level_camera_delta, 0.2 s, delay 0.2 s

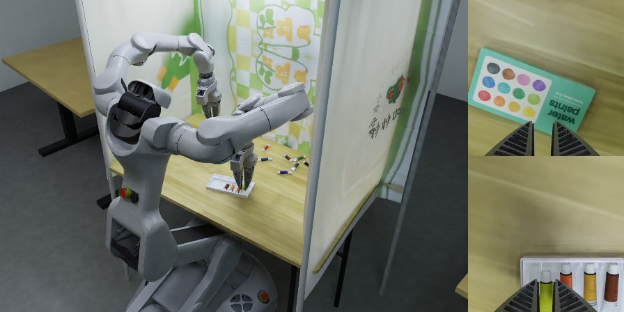R 38 1200 1539, 2 100 4, -94 0 35, 14. L -96 1123 1934, 9 99 12, -94 4 35, 19. Camera 1235, 0 56 83, 100 0 0

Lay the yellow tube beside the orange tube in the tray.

R498513496500500500499 L500500500500500500501
